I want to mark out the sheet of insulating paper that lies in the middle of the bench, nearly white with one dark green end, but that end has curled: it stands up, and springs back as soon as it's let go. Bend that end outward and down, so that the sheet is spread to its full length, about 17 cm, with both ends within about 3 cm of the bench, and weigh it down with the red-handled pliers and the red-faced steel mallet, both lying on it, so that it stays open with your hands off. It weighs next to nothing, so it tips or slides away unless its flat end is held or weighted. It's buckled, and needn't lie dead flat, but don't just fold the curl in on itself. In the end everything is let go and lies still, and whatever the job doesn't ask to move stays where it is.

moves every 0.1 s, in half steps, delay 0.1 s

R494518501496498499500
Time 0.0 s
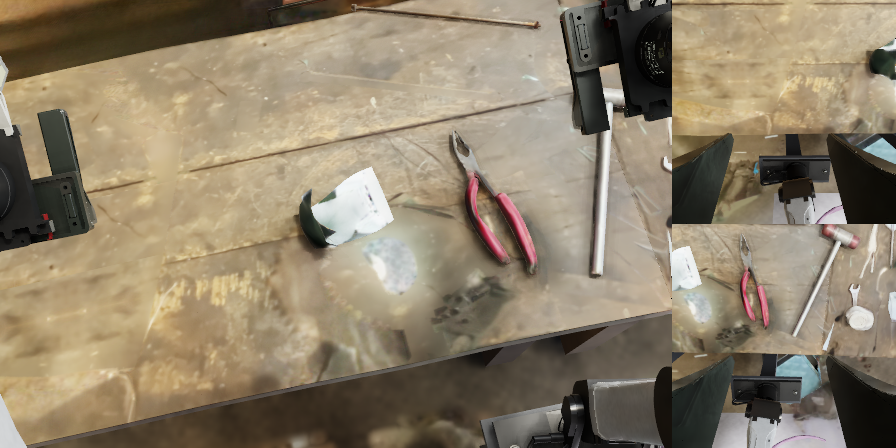C569 R555640331493588547598498520087 L424640305492588547598500517087

R487534501491498499500
R475566505483496496500
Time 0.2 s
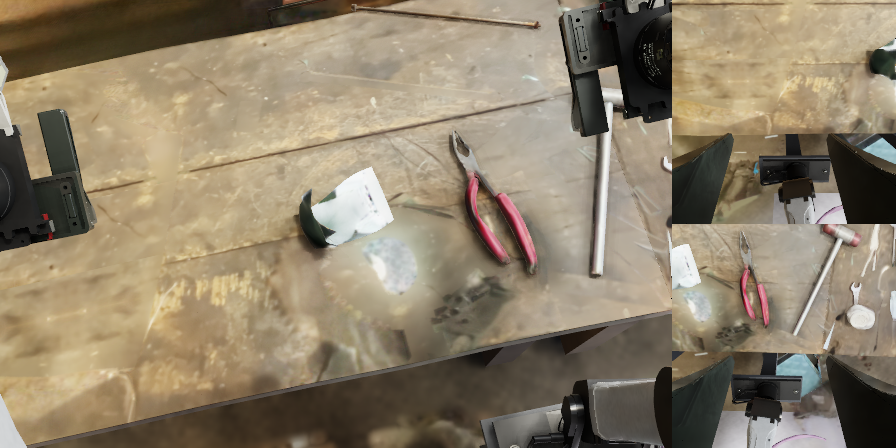C569 R555642330492589544598498520087 L424640305492588547598500517087

R465588508478496492500
R458612508472496491500
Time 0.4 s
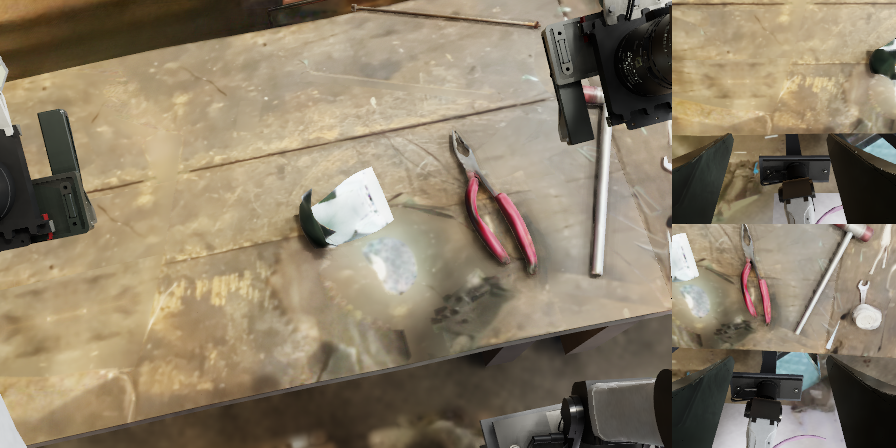C569 R552648330492592540597498523087 L424640305492588547598500517087

R456628511468496490500
R456636511464498489500
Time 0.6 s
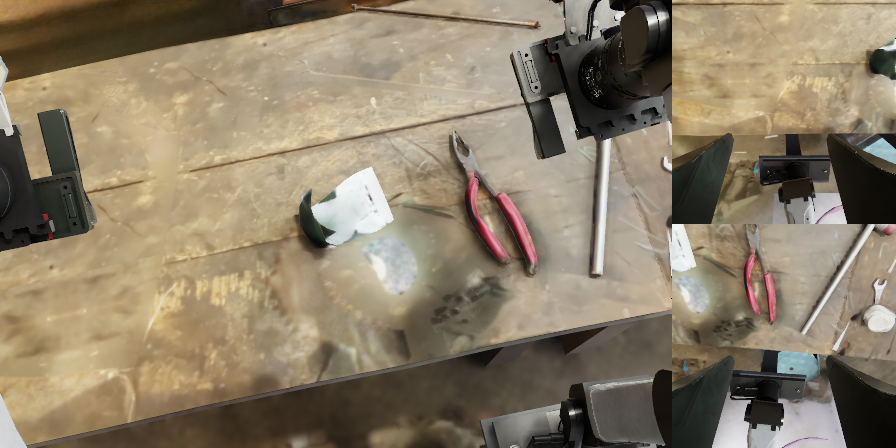C569 R548657331493595532596498527087 L424640305492588547598500517087

R454638510464498489500
R457624509468498490500
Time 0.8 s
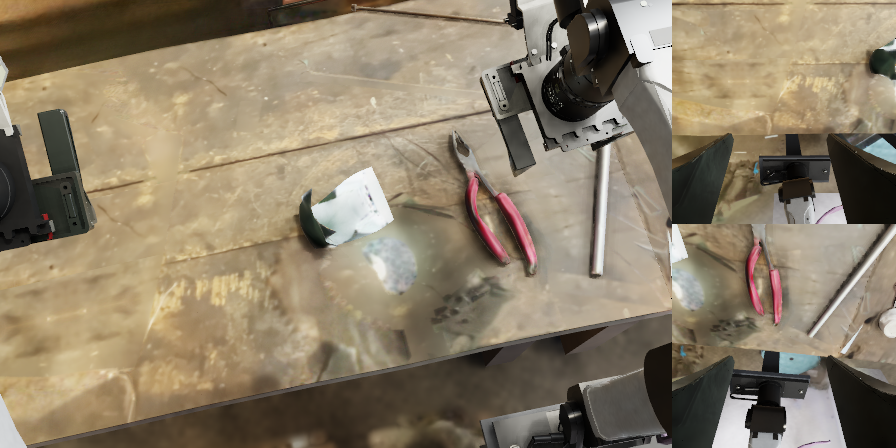C569 R544669331495598521596499530087 L424640305492588547598500517087

R461614507471498490500
R469592506477500491500
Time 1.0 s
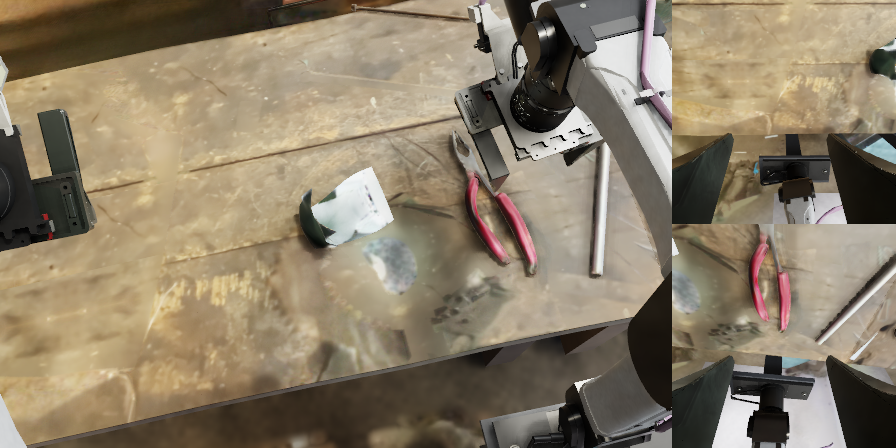C569 R540680332497599511595499532087 L424640305492588547598500517087

R474576506481500492500
R481554506487502494500
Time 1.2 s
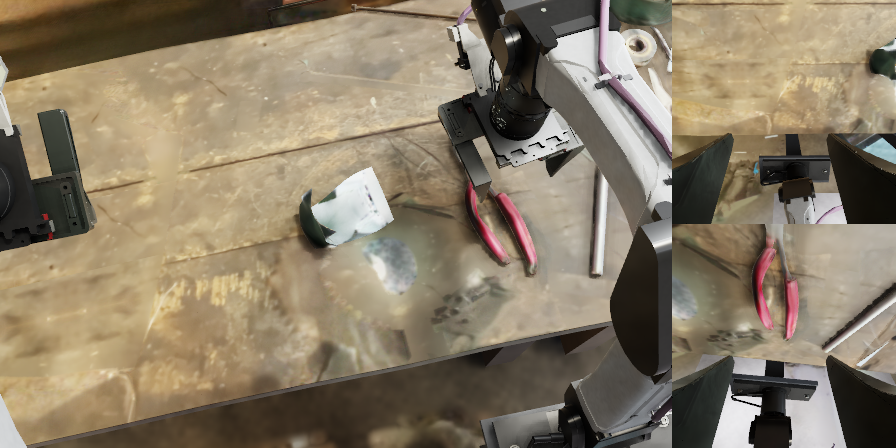C569 R538688332500600503594499533087 L424640305492588547598500517087

R485540507492502497500
R492524504
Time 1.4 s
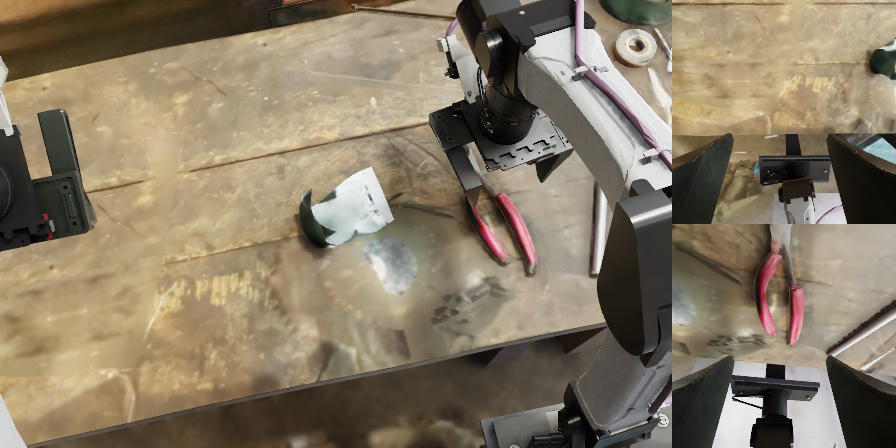C569 R536692332501600500594499534087 L424640305492588547598500517087

R495514504
R496508502
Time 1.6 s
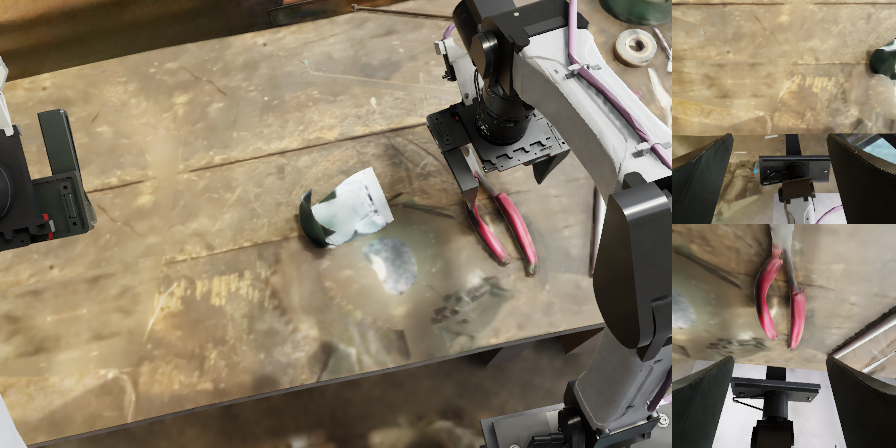C569 R536693332501600499594499534087 L424640305492588547598500517087

R495508504
R495508504
R495508504
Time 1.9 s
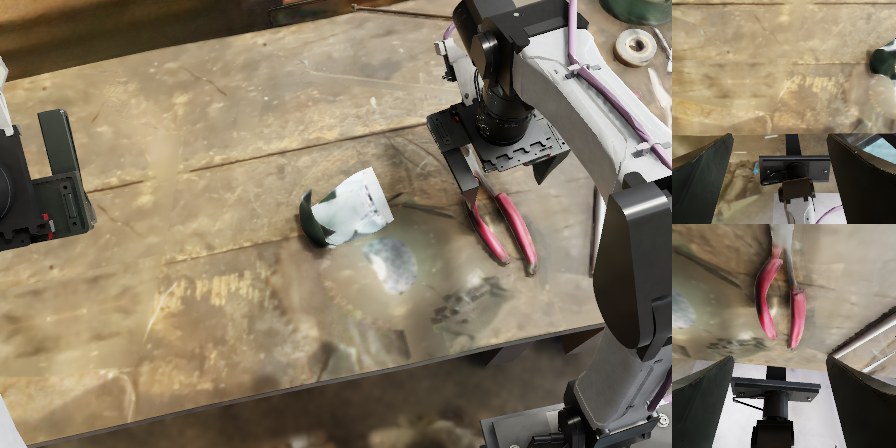C569 R536693332501600499594499534087 L424640305492588547598500517087

R496508502
R497504501
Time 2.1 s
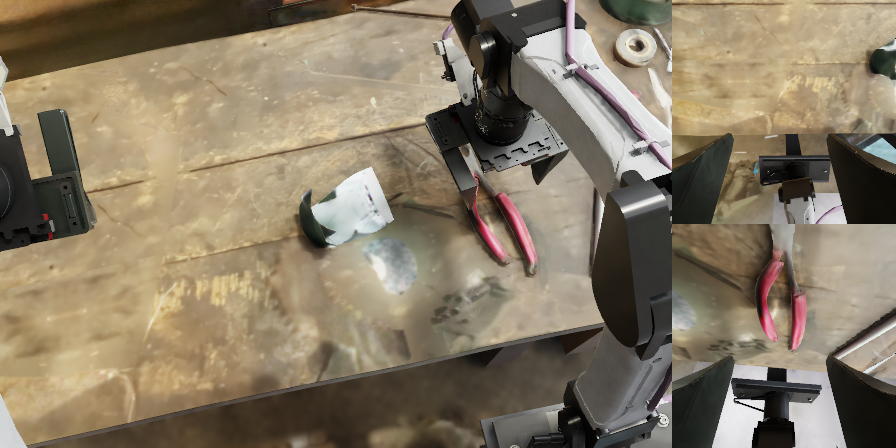C569 R536694333501600499594499533087 L424640305492588547598500517087

hold
hold
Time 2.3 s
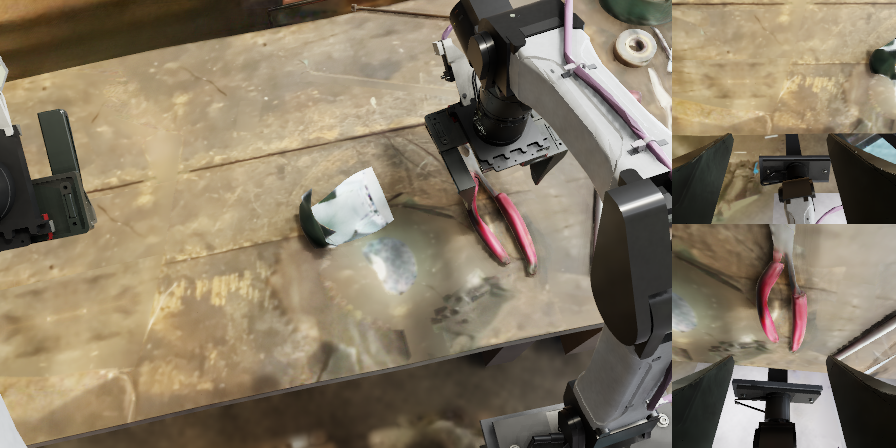C569 R536694333501600499594499533087 L424640305492588547598500517087

hold
hold
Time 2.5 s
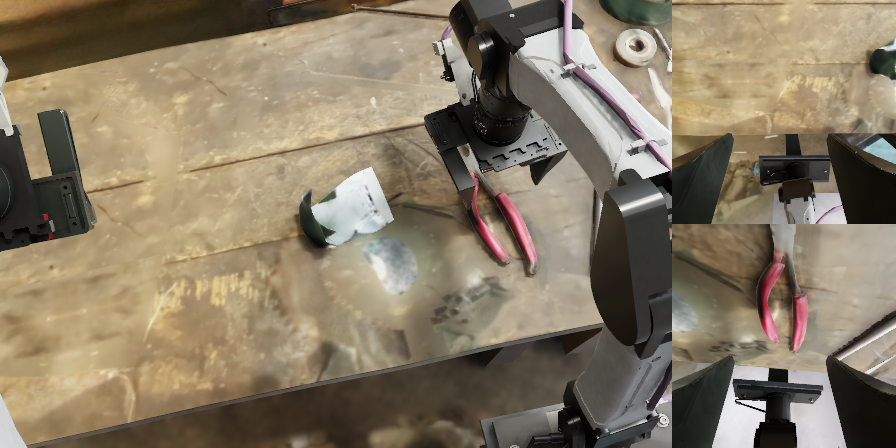C569 R535694333501600499594499533087 L424640305492588547598500517087

R501518498
R501534498
R503556492
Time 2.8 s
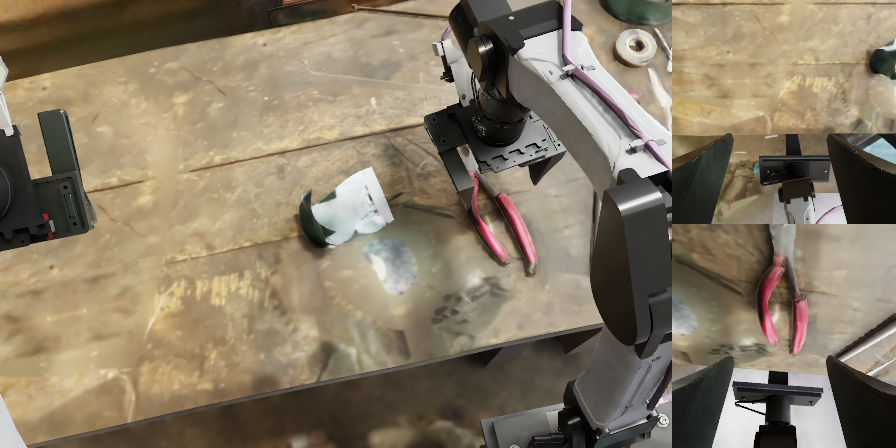C569 R535696333501600499594499533087 L424640305492588547598500517087

R502572489497502498500
R504572488
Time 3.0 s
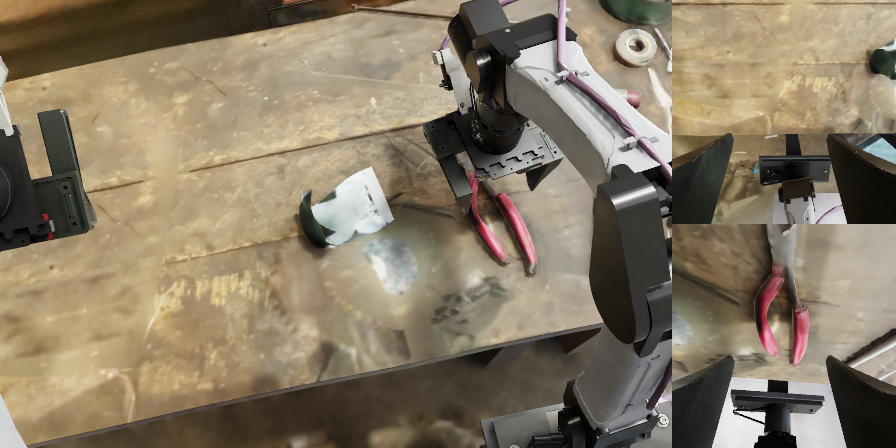C569 R535701333501600500595499533087 L424640305492588547598500517087

R504566488
R503546492
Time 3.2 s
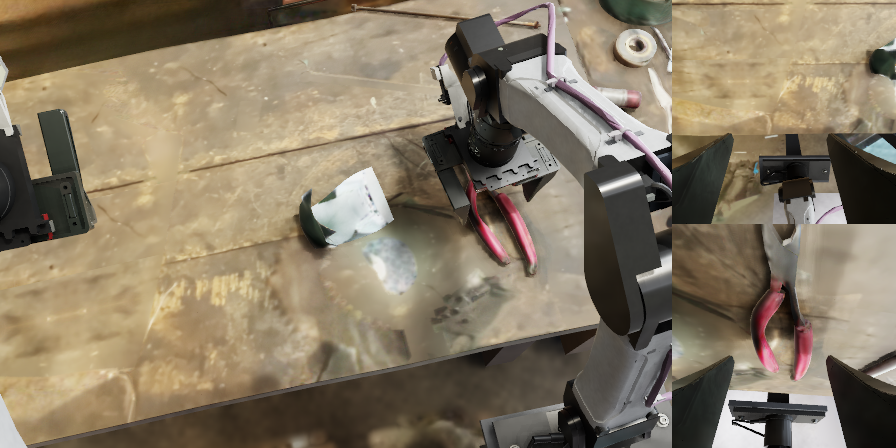C569 R535708332501600499595499532087 L424640305492588547598500517087

R503530492
R501514496
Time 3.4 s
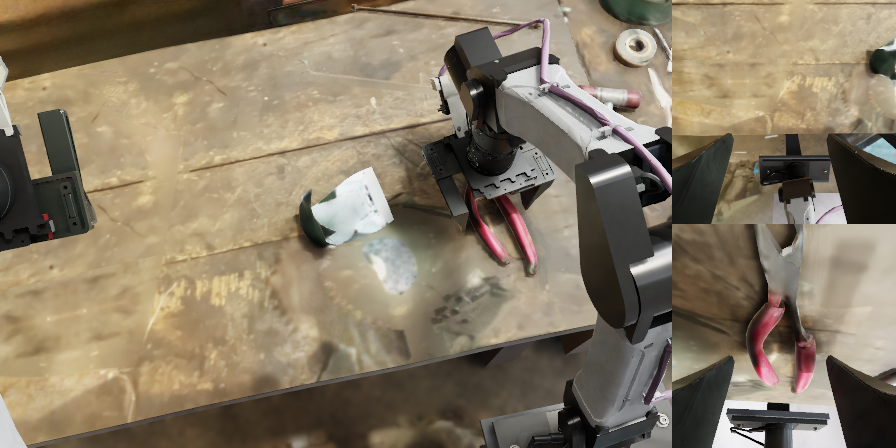C569 R536712331502600498595499532087 L424640305492588547598500517087

R501504498
hold
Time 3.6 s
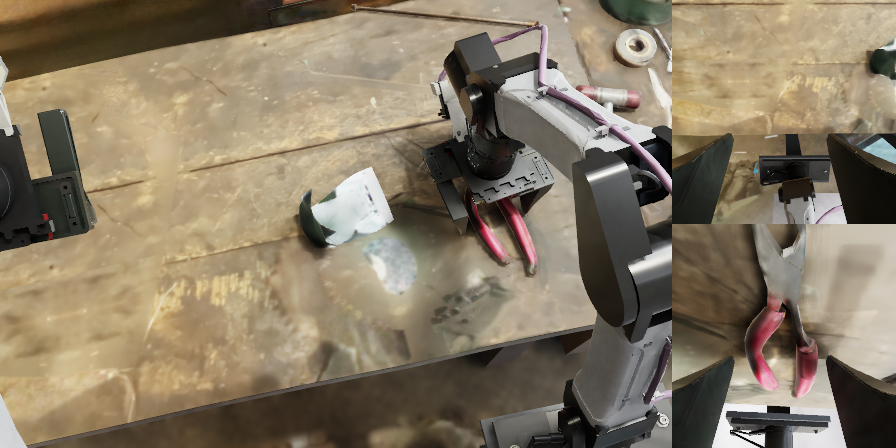C569 R536713331502600498595499532087 L424640305492588547598500517087

hold
hold
R502500501501502498460
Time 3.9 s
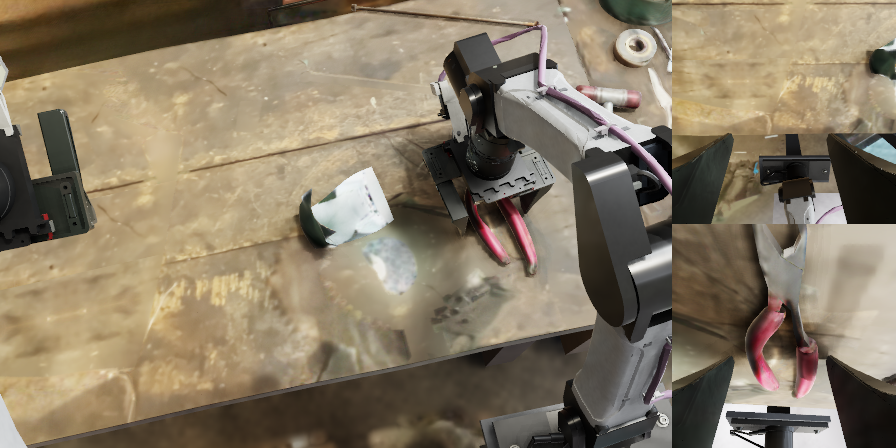C569 R536713331502600498595499532087 L424640305492588547598500517087

R502500501500502500460
R502500501500502500460
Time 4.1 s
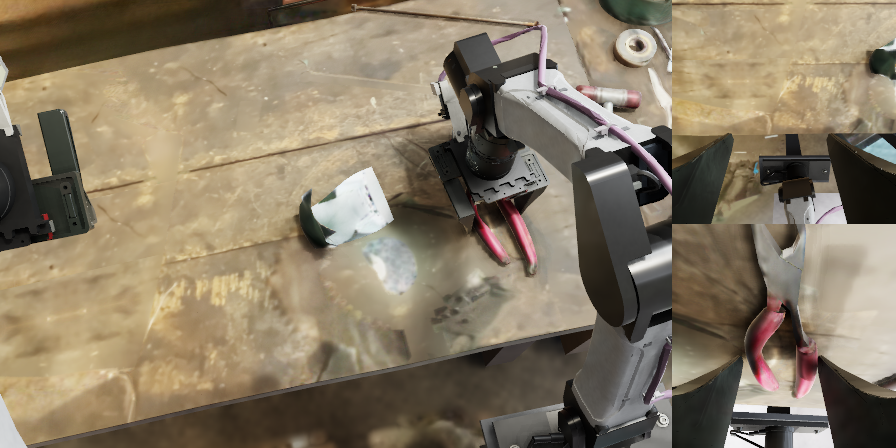C569 R536713331502600498595498532066 L424640305492588547598500517087

R497498501500500500460
R500498500500500500460
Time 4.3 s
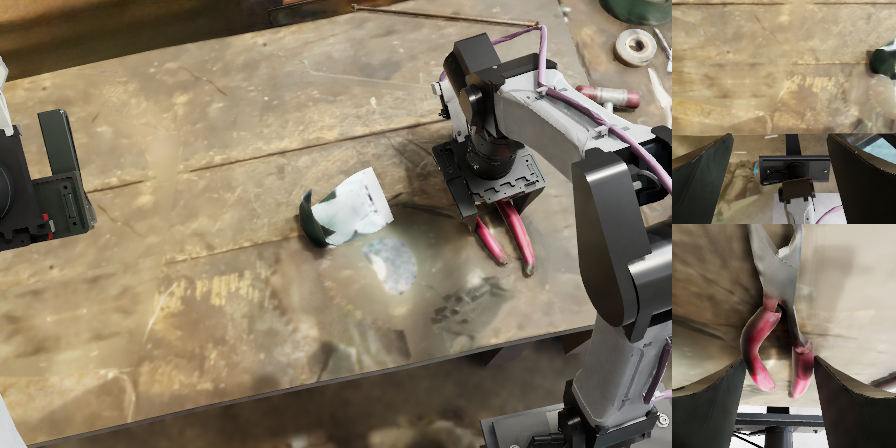C569 R536713331503600498595498532063 L424640305492588547598500517087

R500498500500500500460
R497498501
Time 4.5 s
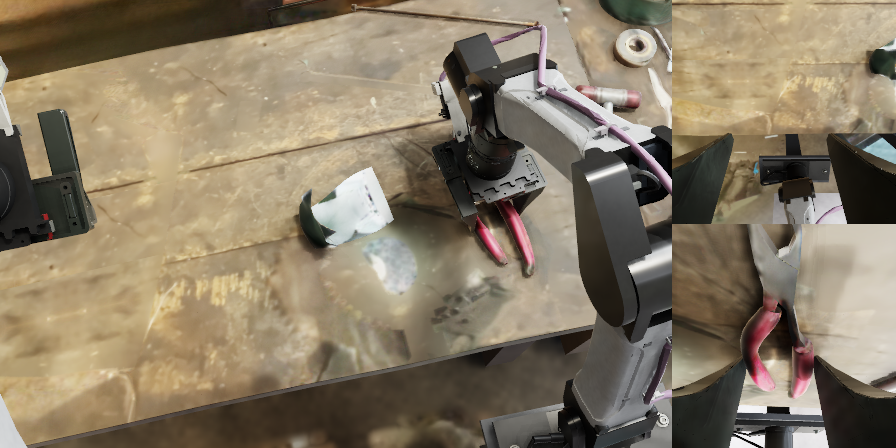C569 R536713331503600498595498531063 L424640305492588547598500517087

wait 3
R499478502
R499458502
R495434507
R488414521509496504490
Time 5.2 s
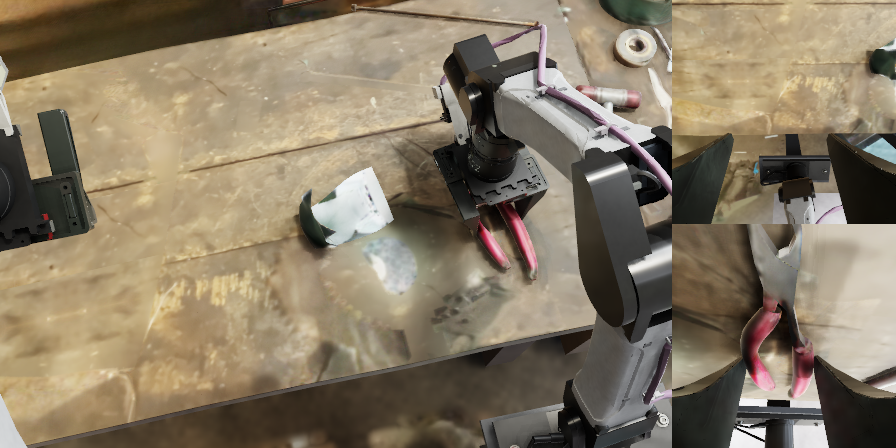C569 R537712328504600494595498531063 L424640305492588547598500517087

R452416542515494506490
R421424555519494508490
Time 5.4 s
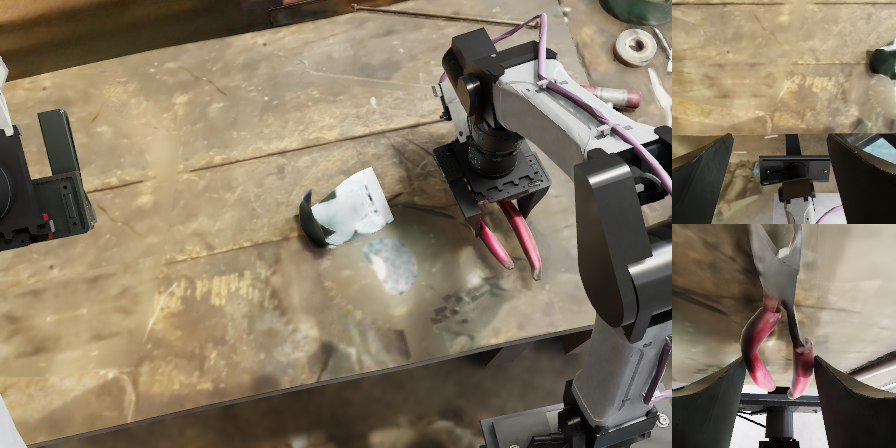C569 R536708328505599491595498532063 L424640305492588547598500517087

R390444560516494509490
R379466555510496507490
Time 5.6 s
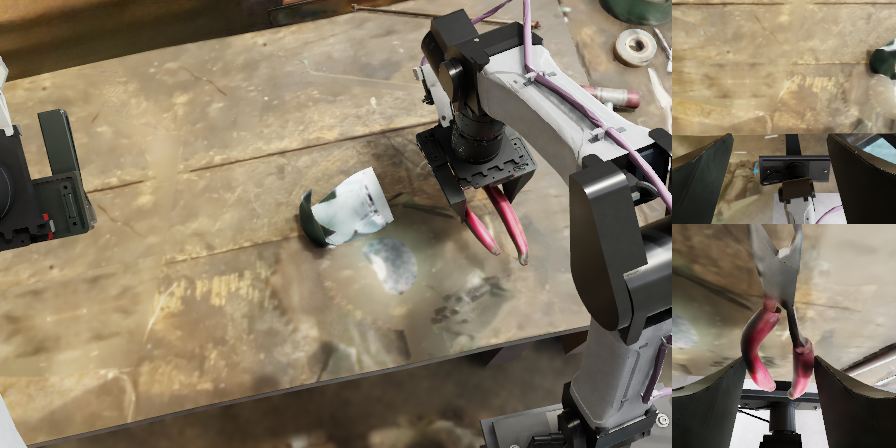C569 R529702332504600496593498536063 L424640305492588547598500517087

R392482544505498506490
R406482537505500506490
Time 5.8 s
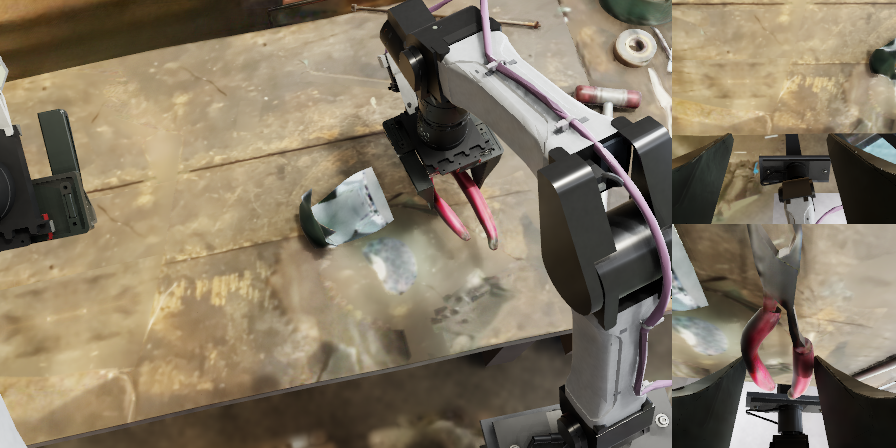C569 R520702336504600497592497538063 L424640305492588547598500517087

R431476533507502507490
R449474528508504506490
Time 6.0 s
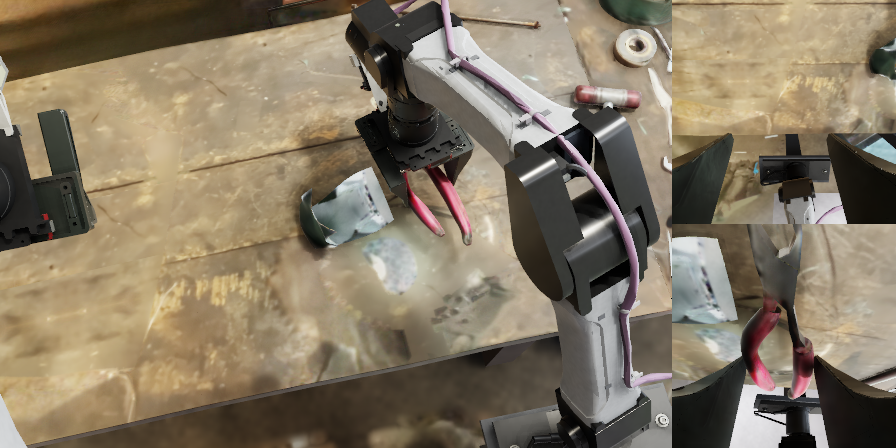C569 R513702337504600496592498539063 L424640305492588547598500517087

R469474520508504506490
R481476516507504505490
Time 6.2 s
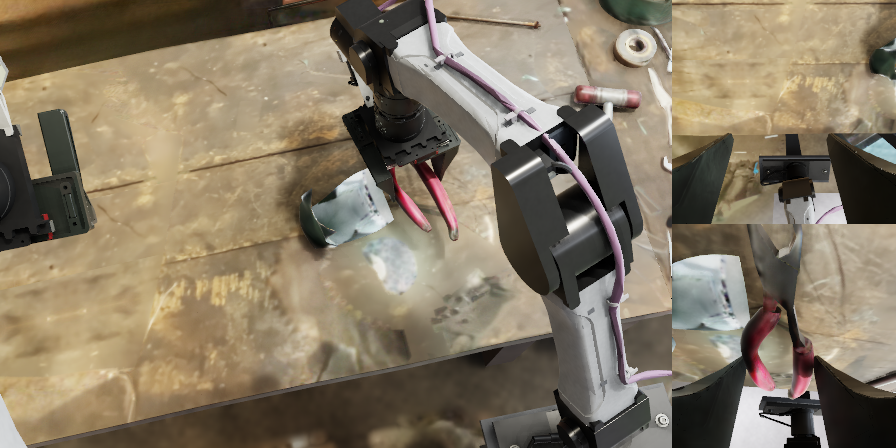C569 R509702339504600496592498539063 L424640305492588547598500517087

R490478515507502505490
R491478516507502505490
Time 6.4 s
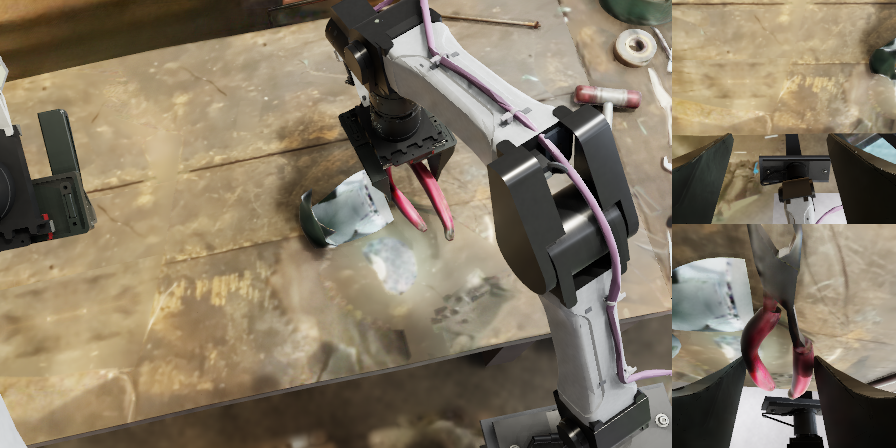C569 R509702339504600496592498538063 L424640305492588547598500517087

R491478516507500505490
R491478516507500505490
